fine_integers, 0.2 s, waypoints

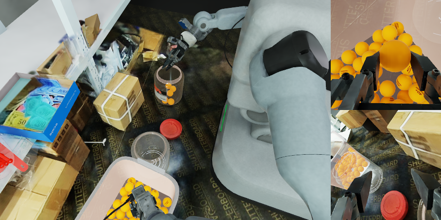R 377 -132 315, 40 77 -49, 58 -63 -52, 54. L 292 449 171, 50 -33 -80, -64 -76 -8, 37. Camera 129 578 1023, 19 -54 -82, -94 -33 0
37737,-13222,31549,-21465,-4977,-8314,5405,29249,44937,17067,26665,-10083,9243,3743

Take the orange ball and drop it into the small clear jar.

37833,-1042,32238,-21271,-5446,-7020,5330,29330,41967,24993,23699,-11648,12403,3286
